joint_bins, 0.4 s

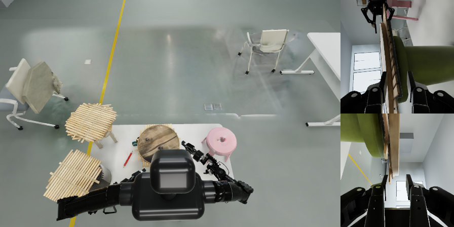R joints 5 -33 43 87 -56 7 32, 360 -120 271, 70 71 0, 0 0 100, 30. L joints 22 61 -29 -115 62 14 -42, 167 157 265, 63 -75 -21, -13 16 -98, 31. Camera -95 5 1431, 52 -3 -85, -2 -100 2

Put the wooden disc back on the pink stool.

128 139 129 131 121 123 120 0 128 128 128 128 128 128 128 93
